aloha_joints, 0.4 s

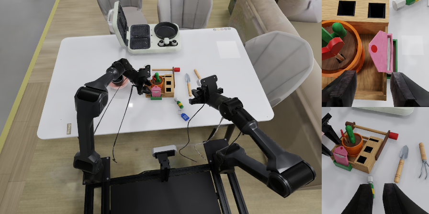R joints 23 50 -35 4 23 0, 264 -184 217, 75 32 -58, 35 -93 -6, 10. L joints -17 123 -94 -38 59 92, 403 33 71, 0 -54 -84, -100 5 -3, 37. Camera -188 3 885, 50 -3 -87, -7 -100 -1
[-0.305, 2.143, -1.641, -0.657, 1.027, 1.609, 0.44, 0.396, 0.873, -0.619, 0.062, 0.409, -0.001, 0.12]

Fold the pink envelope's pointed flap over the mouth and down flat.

[-0.321, 2.133, -1.632, -0.707, 1.051, 1.609, 0.44, 0.402, 0.914, -0.615, 0.023, 0.303, -0.021, 0.10]
